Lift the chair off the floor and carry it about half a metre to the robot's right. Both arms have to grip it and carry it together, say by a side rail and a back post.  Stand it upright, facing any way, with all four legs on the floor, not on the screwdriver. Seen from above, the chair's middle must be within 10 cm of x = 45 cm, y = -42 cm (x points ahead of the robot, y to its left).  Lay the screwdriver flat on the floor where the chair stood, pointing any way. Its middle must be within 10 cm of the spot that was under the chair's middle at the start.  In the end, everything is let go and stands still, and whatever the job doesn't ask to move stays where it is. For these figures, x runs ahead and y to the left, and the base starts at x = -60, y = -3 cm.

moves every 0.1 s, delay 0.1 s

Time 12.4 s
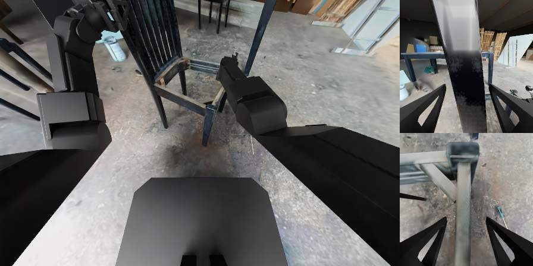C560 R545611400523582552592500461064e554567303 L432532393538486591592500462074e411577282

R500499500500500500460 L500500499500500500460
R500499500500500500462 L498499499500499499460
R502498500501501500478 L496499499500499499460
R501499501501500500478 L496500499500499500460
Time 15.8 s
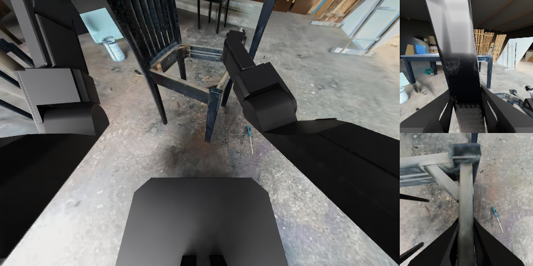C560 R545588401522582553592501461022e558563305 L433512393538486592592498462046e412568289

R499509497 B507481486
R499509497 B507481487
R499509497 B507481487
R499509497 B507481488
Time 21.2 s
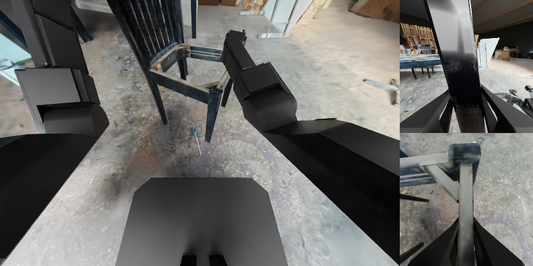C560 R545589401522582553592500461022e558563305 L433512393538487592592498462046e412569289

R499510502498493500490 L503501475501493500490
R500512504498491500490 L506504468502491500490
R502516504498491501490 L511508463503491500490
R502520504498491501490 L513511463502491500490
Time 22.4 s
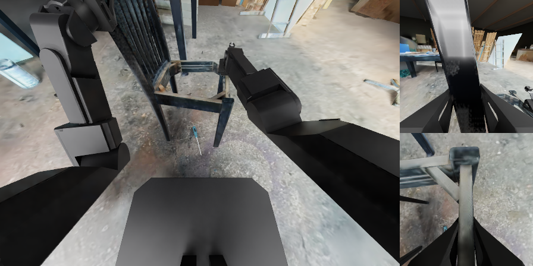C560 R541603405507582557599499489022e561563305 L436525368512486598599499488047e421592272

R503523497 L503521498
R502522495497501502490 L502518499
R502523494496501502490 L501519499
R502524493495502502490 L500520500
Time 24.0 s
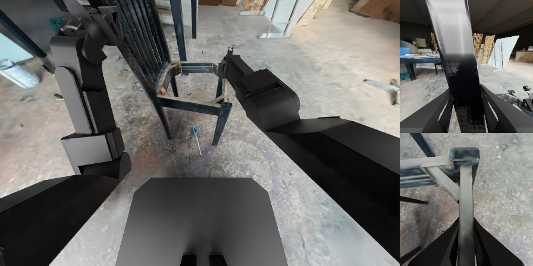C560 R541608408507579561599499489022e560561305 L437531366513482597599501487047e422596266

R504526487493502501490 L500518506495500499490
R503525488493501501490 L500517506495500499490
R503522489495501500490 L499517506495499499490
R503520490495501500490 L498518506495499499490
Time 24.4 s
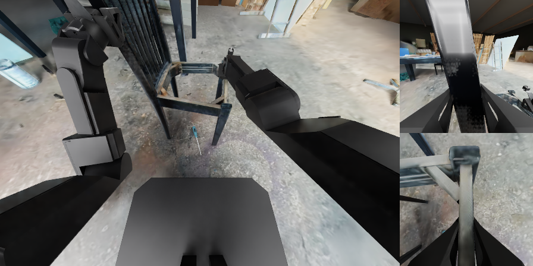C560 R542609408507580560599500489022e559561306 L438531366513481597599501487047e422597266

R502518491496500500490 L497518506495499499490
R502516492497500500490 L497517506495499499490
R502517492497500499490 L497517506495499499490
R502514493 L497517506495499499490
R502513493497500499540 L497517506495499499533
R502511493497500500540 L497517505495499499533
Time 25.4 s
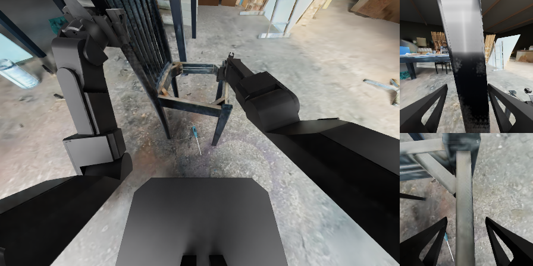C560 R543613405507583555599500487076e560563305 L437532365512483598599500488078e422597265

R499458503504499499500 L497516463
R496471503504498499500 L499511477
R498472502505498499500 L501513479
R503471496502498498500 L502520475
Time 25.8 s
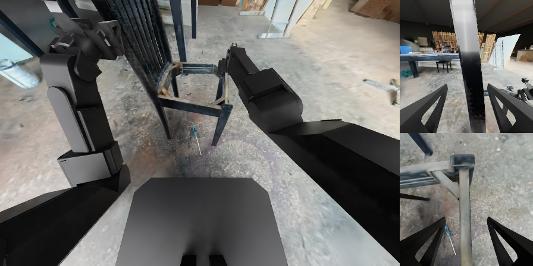C560 R543602404507583555599501486079e563563304 L435535354511483598599500489078e422602255

R506465496503498498500 L502527468497501500500
R514470494506500498500 L505532476494500500500
R518480490508501498500 L508535482492499500500
R522490486508501498500 L510539486490498499500
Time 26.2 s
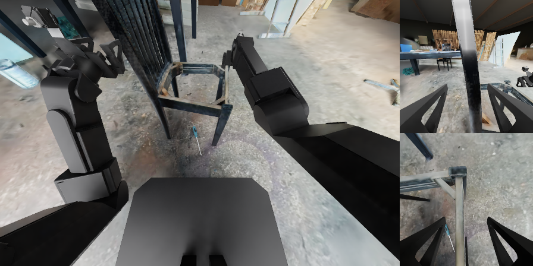C560 R548592402508582557599501485079e568566302 L435543344510486599600501490078e422606243

R523494485507501498500 L514542488490499498500
R523491486507501498500 L517542490491500498500
R523490486507501498500 L518545491490500499500
R512492491505500499500 L514531495493501498500
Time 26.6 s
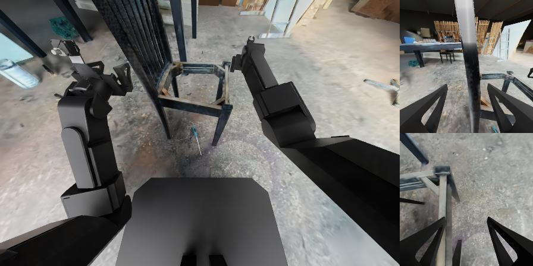C560 R559592396512578562598499481079e577574296 L436556340505497600600501495078e426609234

R514493491505500500500 L515530494494501498500
R518491489506501500500 L515535493493500499500
R528494485506502499500 L520548490490500498500
R517496489504501499500 L516534494492501498500
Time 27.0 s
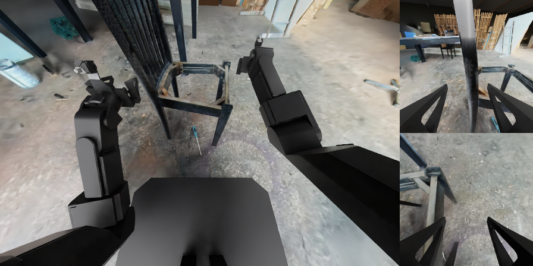C560 R567592392514575565598499479079e583578291 L439566337502503600600502498078e430611227

R514494490505501500500 L515533494492501497500
R516491489506501500500 L514538493492500498500
R526494484506502499500 L519550490490500498500
R518496489504501499500 L515538494491501498500
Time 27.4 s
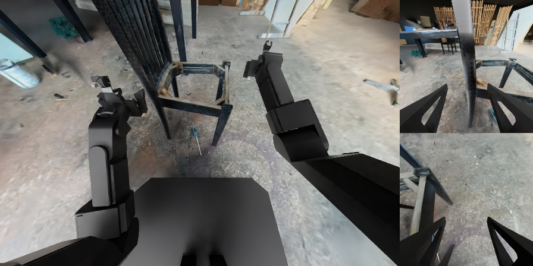C560 R576592388517571568597499476079e588581285 L441576334500509600600502500078e434612220

R513495489504500500500 L515536495491501497500
R515492487506500500500 L514539494492499498500
R524495481506502500500 L518551491489499498500
R515498487503501500500 L517539494491501497500
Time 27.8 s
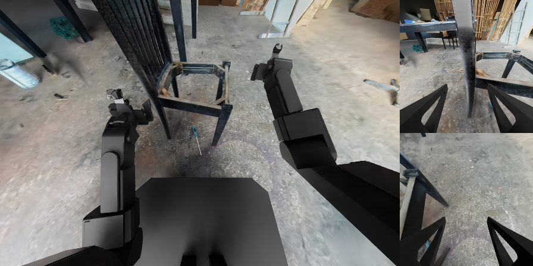C560 R584592383520568571596499473079e594584279 L444587331497516599600502503078e438613215

R510496487504500500500 L515536496491500497500
R512493483506501500500 L514541497489499498500
R520497476505502499500 L518552495487499496500
R511498485503501499500 L515539495490500497500
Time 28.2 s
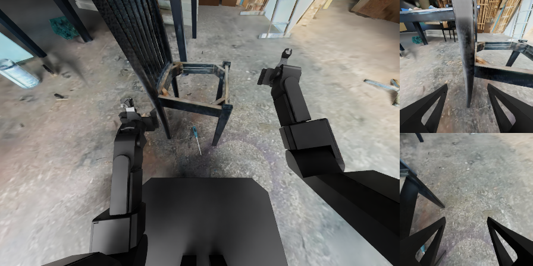C560 R592593377523564573595499470079e598587272 L446598331494526596600501506078e442613212

R508494485504501499500 L514538497490499497500
R510493481506502499500 L513542499488498497500e504500501
R517498473505503498500 L517552499485498496500e505500503
R510499482503501499500 L516535500490501498500
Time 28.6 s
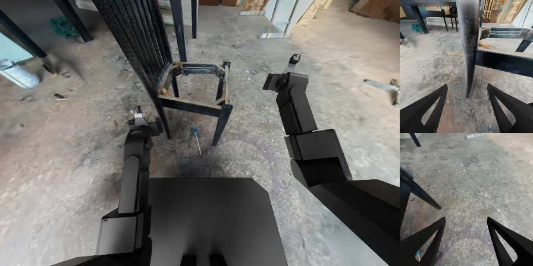C560 R598595370527561574594499466079e602590264 L447611330489537592599500512078e445613211

R508494484504501499500 L513534500490500497500
R511493480506502499500 L514541500488498497500
R515498472505502498500 L517548503487498497500
R508499481502501498500 L518532503491500496500e499500510
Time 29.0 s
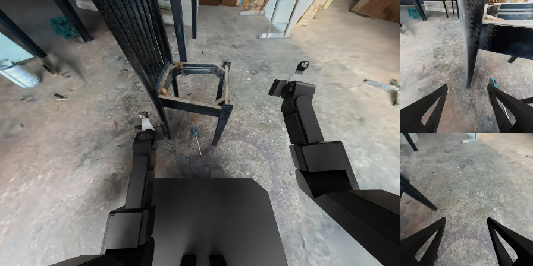C560 R603596362531558576593499463079e605593256 L447623330486549586599500516078e446614212

R507494483504501498500 L515530502491499497500e496500512
R510493479506502498500 L516536504489500498500
R516498471505502498500 L513545504486498498500
R516501470504502498500 L515546504487498497500
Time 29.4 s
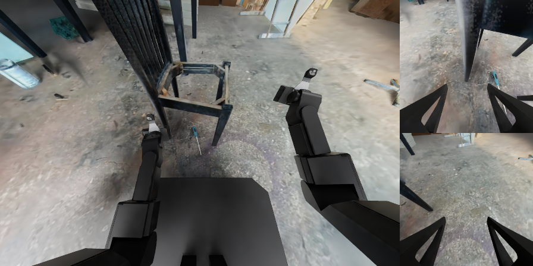C560 R609597354535554577591498459079e607595247 L449635331483559579598500521079e447614217

R515497471505503499500 L519545506488497496500
R512496474505502499500 L518543505489497497500e505500522
R512497474504502499500 L518541508492497497500e503499523
R514497474504502498500 L521543509494498498500
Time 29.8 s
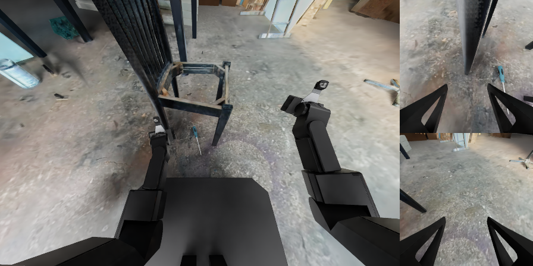C560 R616599343541550577589498454079e609596235 L451649334480569570596500528079e451615224

R514497473505502498500 L518545509493496498500
R506497483503501500500 L519533503494498497500
R506496483503501500500 L519531504495498496500e505498519
R510494480505502499500 L514535507495495497500e504496526
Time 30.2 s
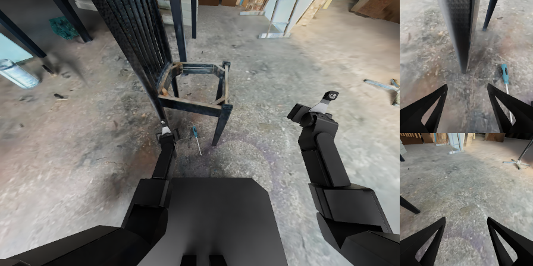C560 R622601335545546577587498451079e610597225 L454661338476571566594500533079e453614232

R514499472504503498500 L520541512494497499500
R506499482 L517529505495499498500
R506496483503501500500 L520534499494498496500
R510494480505501499500 L516538501495496497500
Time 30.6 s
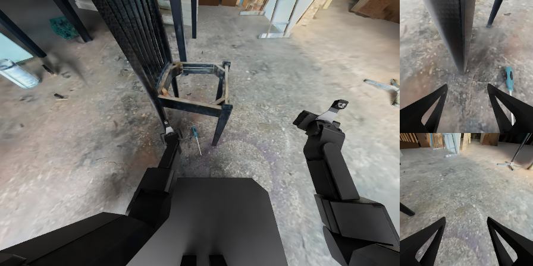C560 R628602327549542577585498447079e610596216 L456670343473572564592500539079e455613242

R513499474504502499500 L516544501493496497500e507490535
R506500483 L515531499494498497500e501492526
R503496488503501500500 L511526494495503501500
R501495489504500500500 L509525492497502500500
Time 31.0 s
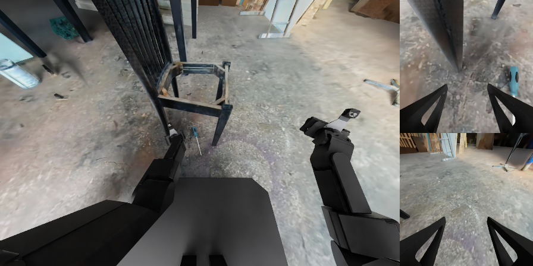C560 R634603319552538576583498444079e610595208 L459681345471575560590499544079e457610251

R502498486503500500500 L509526490496501499500
R500499488 L507522491496500499500
R498498492502500501500 L506519492496500499500
R497497494 L506516493497500499500
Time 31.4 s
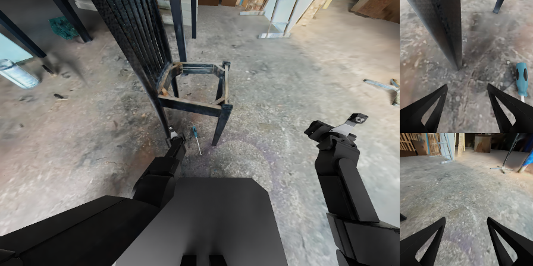C560 R637603315554536576582498443079e610594204 L459687344471575560590501543079e457609255

R496498494502500501500 L506514493497500498500
R496499493 L507514493497500498500e497495510
R496499493502500501500 L506513494e497495512
R496499493 L506511496498504502500
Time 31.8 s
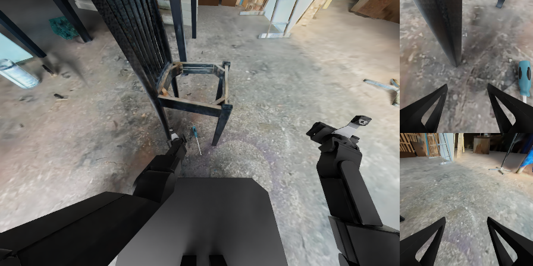C560 R638603313555534576581497442079e610594202 L460691343472576559589498545079e457608258

R494499496 L502508495498502501500
R493498498 L502507493497501500500
R493498499 L502505495
R492498499 L502505495
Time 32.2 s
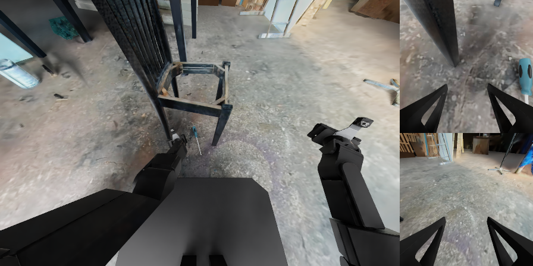C560 R639603312555534576581498442079e610594201 L461692344472575559590499544079e457607260

R494499499 L502505495
R497499500 L502504495
L502502497
L501501498
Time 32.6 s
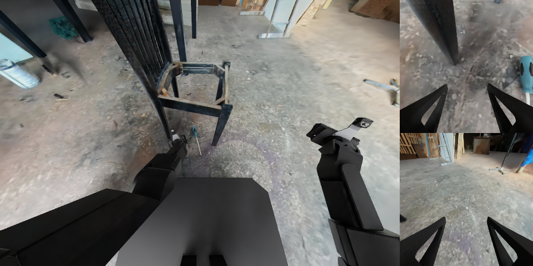C560 R637602312555534577582499442079e609595200 L461693343472576558590500543079e457607260

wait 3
B504499495
B507499489
B510498484
B511498483
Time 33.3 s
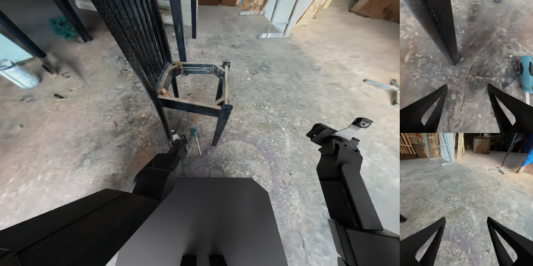C560 R637603312554534577582499442079e609595200 L461693343472576558590500543079e457607260

B512498480
B512498480
B512498480
B512499480
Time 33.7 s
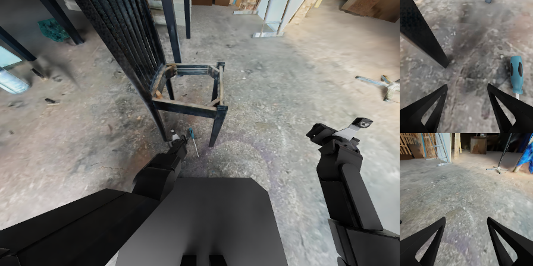C560 R637603312554534577582499442079e609595200 L461693342472576558590500543079e457607260

B512499480
B512499480
B512498480
B512498481
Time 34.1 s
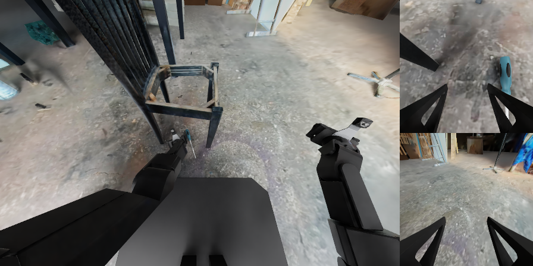C560 R637603312554534577582499442079e609595200 L461693342472576558590500543079e457607260

B512498481
B512499481
B512499480
B512499480
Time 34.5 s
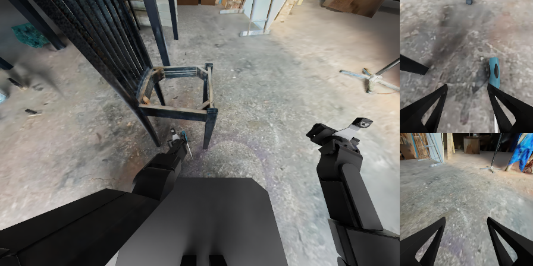C560 R637603312554534577582499442079e609595200 L461693342472576558590500543079e457607260

B512498480
B512498480
B513498480
B513499480
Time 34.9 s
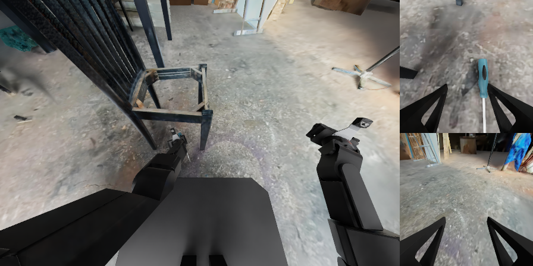C560 R637603312554534577582499442079e609595200 L461693342472576558590500543079e457607260

B513499480
B509499486
B506499492
hold
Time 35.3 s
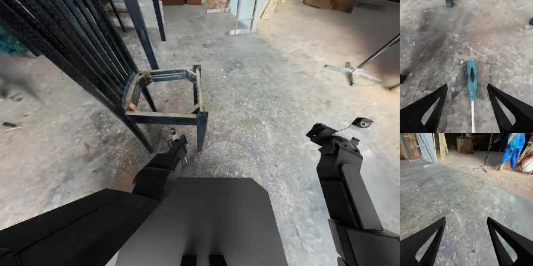C560 R637602312554534577582499442079e609595200 L461693342472576558590500543079e457607260

hold
hold
hold
L500507503
L501515507
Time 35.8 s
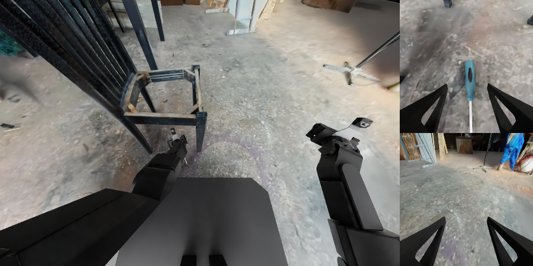C560 R637602312554534577582499442079e609595200 L461694343472576559590500543079e457606262

L498513506
L500510500495499500500
R500498500 L503512495e502501509
L504516493e502504508
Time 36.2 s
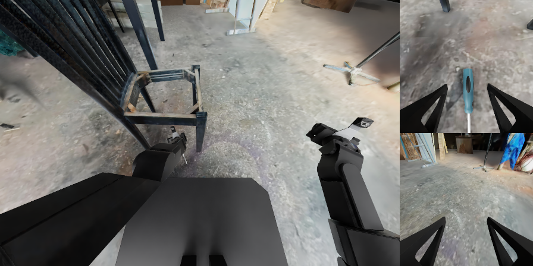C560 R637602312554534577582500443079e609595200 L460695347472575560590500543079e457600273

L504514496
R501498501 L505505509
R502497501 L505504509
R501497501 L505503507
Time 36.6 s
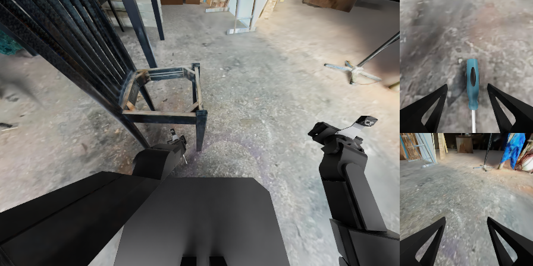C560 R637599312554534577582500443079e609594200 L459697344471577557590502544079e457599274

L505505505
L505503506
R501498501 L505504505
L506506504
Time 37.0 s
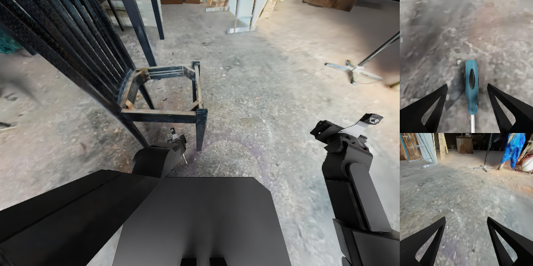C560 R637597312554534577582500443079e610593200 L459696345471577557590501543079e457598276

L506508504
L506506506
L505505506
L505505505
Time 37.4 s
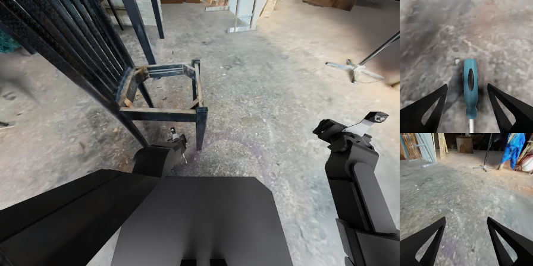C560 R637595311554535577582500443079e611592201 L460696346472577558590501543079e457598276

L505503503
R500497501 L505501503
R500497501 L505499503
R500497501 L504499503
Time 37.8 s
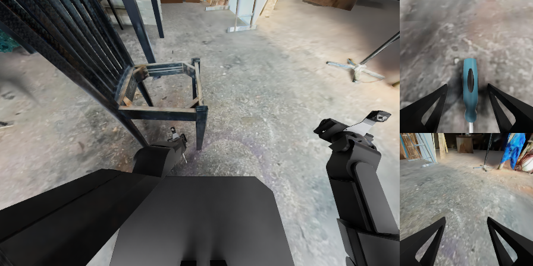C560 R637594311554535577582499443079e612592201 L460695346471577557590501544078e457598276

R500498502 L503498504e501498504
R500498502 L503502498
L501499503501505503500
L501502499
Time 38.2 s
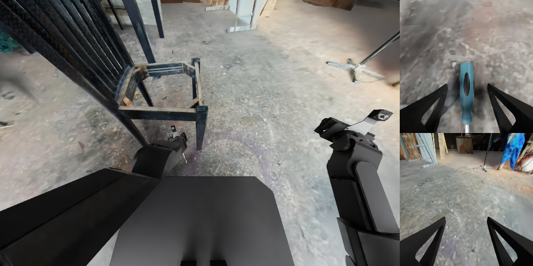C560 R637593312554534577582500443079e612592201 L461694348472576558590501543078e458597277

L499504496e501499502
L499503498e501498503
L499498505501506504500
L499503497499496497500
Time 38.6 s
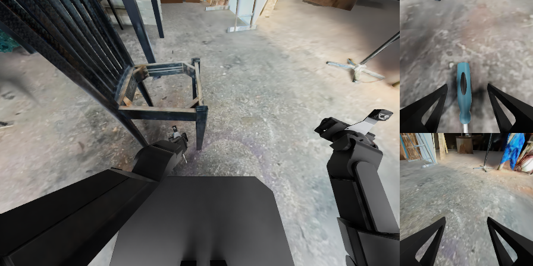C560 R637593312554534577582500443079e612592201 L462694348473576559591501541078e458597276

hold
L501499503e502498504
Le502498504
L496499504501504504500
